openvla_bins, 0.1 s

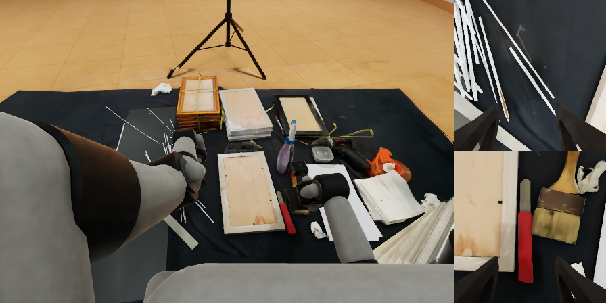R 222 161 731, -6 33 94, 99 -9 9, 52. L -126 135 808, -3 69 73, 99 -10 13, 53. Base. Camera 754, 1 -70 -71

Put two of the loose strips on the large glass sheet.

128 131 129 126 128 128 152 128 129 129 127 128 128 154 128 128 128
